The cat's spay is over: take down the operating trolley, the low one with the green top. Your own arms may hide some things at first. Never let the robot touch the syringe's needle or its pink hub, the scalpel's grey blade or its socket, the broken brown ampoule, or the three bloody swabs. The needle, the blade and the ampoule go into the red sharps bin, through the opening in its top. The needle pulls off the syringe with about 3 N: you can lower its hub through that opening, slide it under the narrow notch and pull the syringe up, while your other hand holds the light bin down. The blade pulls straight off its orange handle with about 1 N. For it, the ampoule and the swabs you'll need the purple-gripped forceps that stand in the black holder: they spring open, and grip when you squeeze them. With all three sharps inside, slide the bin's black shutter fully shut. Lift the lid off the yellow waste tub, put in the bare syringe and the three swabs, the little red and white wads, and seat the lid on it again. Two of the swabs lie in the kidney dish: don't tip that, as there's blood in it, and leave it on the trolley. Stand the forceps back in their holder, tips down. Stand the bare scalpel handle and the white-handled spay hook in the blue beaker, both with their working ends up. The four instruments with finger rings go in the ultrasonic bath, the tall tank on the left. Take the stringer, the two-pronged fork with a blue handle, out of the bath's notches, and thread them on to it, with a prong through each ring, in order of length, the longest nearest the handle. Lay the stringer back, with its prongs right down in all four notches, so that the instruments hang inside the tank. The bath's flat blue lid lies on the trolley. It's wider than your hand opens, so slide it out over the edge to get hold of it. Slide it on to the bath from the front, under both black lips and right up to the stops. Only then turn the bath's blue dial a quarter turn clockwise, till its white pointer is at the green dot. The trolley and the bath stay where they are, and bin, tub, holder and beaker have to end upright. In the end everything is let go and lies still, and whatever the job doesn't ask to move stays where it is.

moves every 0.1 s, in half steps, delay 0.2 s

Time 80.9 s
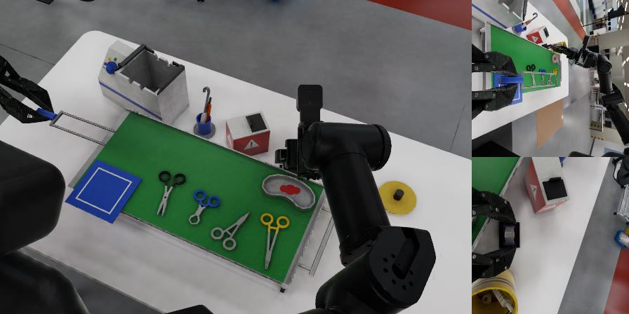C557 R533737408501587549600500498043e537653302 L406695405582542461457500410014e317641358

hold
hold
hold
hold
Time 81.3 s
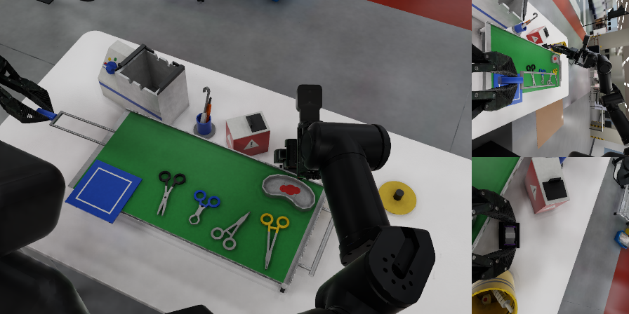C557 R533737408501587549600500498045e537653302 L406695405582542461457500410014e317641358

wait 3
R501476487
R501452475
R501434456498502499478
R500430443496502500478
R483450412487506502483
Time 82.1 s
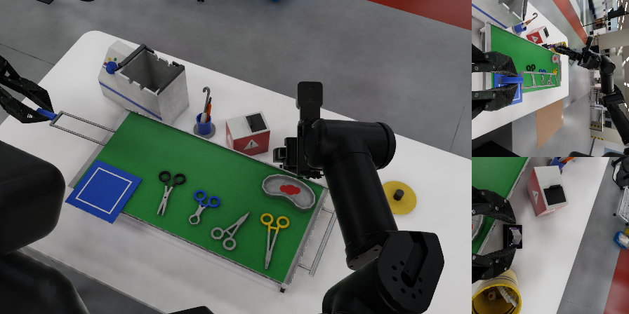C557 R532731405500588548600501498043e539652299 L406695405582542461457500410014e317641358

R474472386478510501493
R460488370473510502500
R460488370473512502500
R461490368473512502500
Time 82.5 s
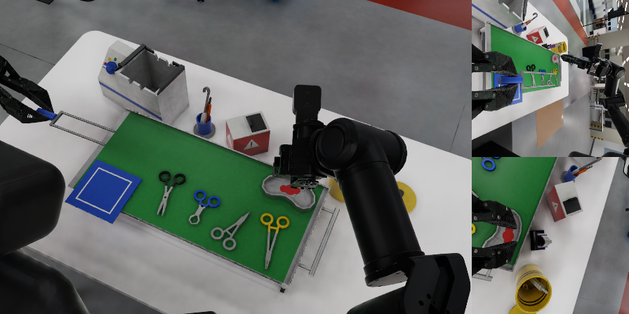C557 R527722386502593538600501492024e544650290 L406695405582542461457500410014e317641358

R462494367473510502500
R467496381476508501500
R471496398478508501500
R481496427486506501500
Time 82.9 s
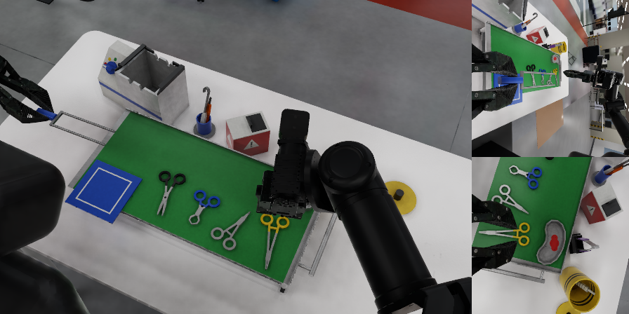C557 R518719361502598520599502483024e548649280 L406695405582542461457500410014e317641358

R487500448490502501500
R496502472e509480489
R498502487e507484497
R505498496
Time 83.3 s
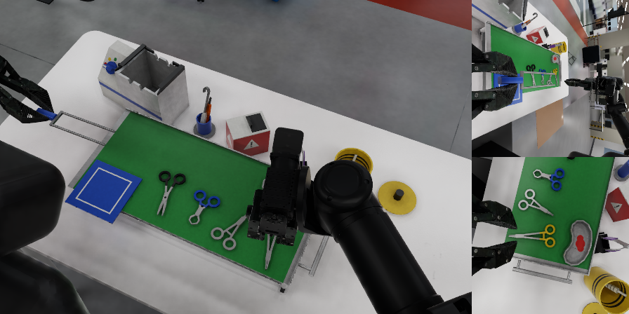C557 R514718348501599511598501480024e549647274 L406695405582542461457500410014e317641358

R502500497
R502500497
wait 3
R501518498
R501534498
R499550494498500499500
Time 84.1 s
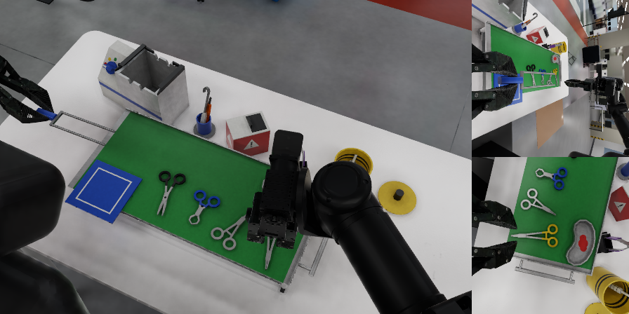C557 R515719347502599511598501480024e550645273 L406695405582542461457500410014e317641358

R497556493
R494552494e497506505
R497542498e499502506
R503530499
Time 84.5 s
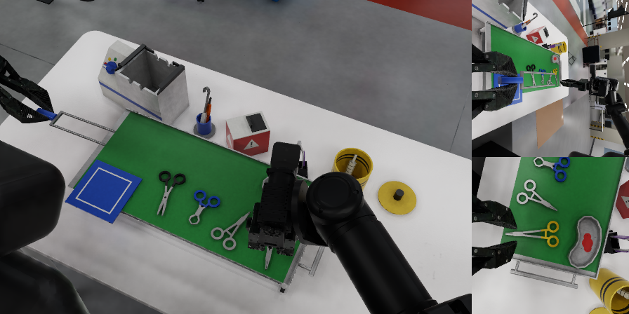C557 R515728347503599511598500480024e549648273 L406695405582542461457500410014e317641358

R500524500
R496516500500502500476
R496508500499502502476
R497504501499500502483
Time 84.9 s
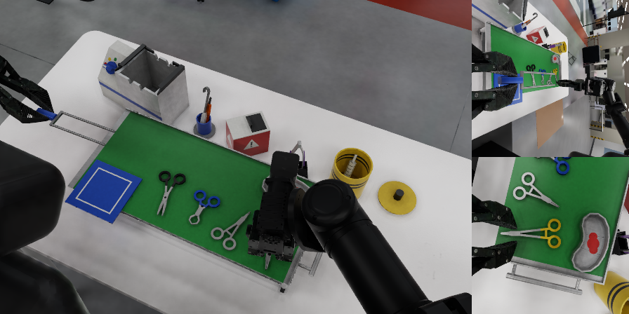C557 R515733347503599510598499480020e549648274 L406695405582542461457500410014e317641358

R497504501500498500491
R497484501500500500491
R497464501500500500491
R501458503
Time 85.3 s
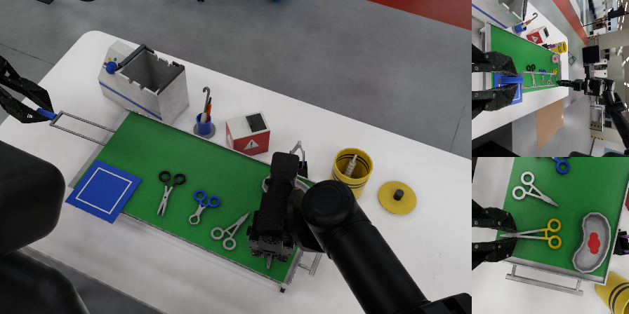C557 R515733346503599510598499479009e549648274 L406695405582542461457500410014e317641358

R504462505
R502480504
R502492504
Re502490504
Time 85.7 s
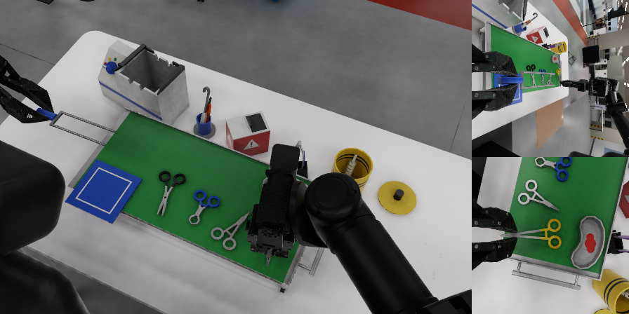C557 R515727346503599510598500479009e550646273 L406695405582542461457500410014e317641358

hold
hold
hold
hold
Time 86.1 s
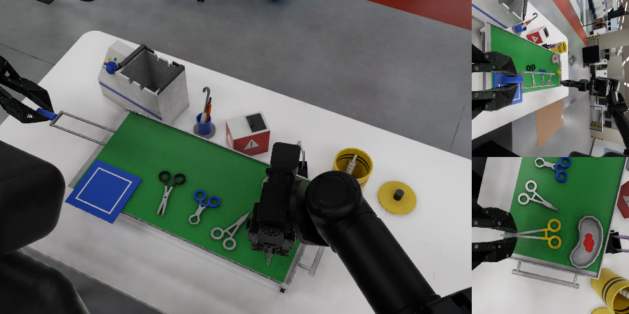C557 R515726346503599510598499479009e550645274 L406695405582542461457500410014e317641358

R481496512509490501491
R462492524518480504491
R434484535531466507491
R422480543539456505491
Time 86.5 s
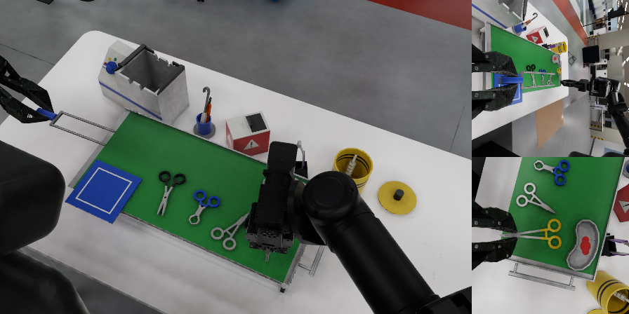C557 R513726349502599515599501484009e550645273 L406695405582542461457500410014e317641358

R410478543541452506491
R408478542541454509491
R411480542541456513491
R411482542542458516491
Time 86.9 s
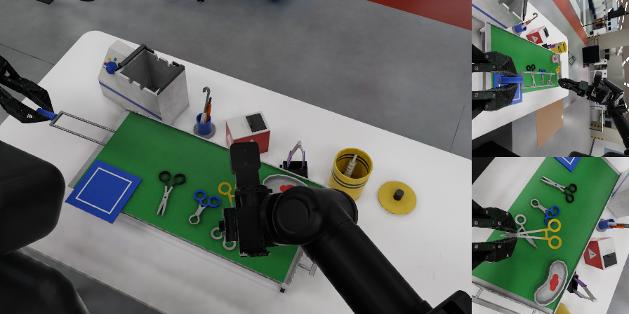C557 R497722359489591541599505516009e550647270 L406695405582542461457500410014e317641358

R413484538541460518491
R412488533538460523491
R416492530534462525491
R425496531533466527491e478548489
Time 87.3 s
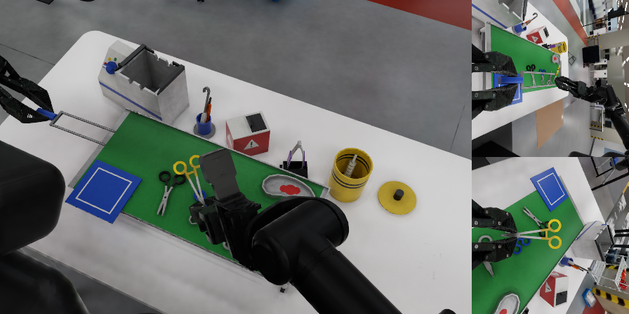C557 R479717369463571560588506547009e549650265 L406695405582542461457500410014e317641358

R422496535533466534491e468564502
R421496536533468539491
R425500538531468538491
R420500538531466538491
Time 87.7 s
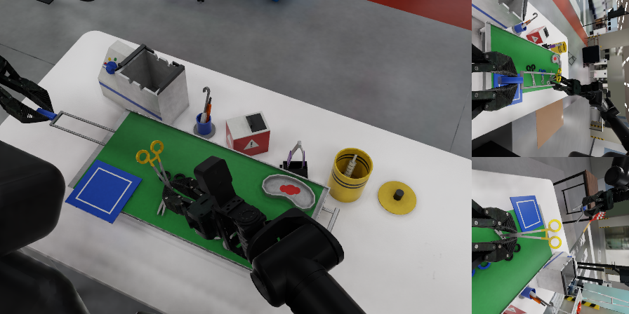C557 R463713377434543562571507570009e544659265 L406695405582542461457500410014e317641358

R429498539528470534491
R436500536525474532491
R453500527519482523491
R468502522512490515491
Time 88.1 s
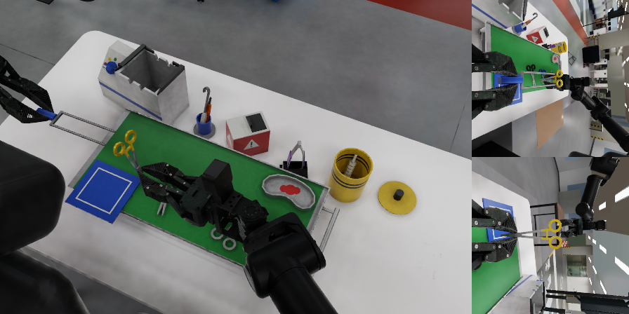C557 R448711384414510550550505586009e532674275 L406695405582542461457500410014e317641358

R485498512506494506491
R494500506
hold
hold
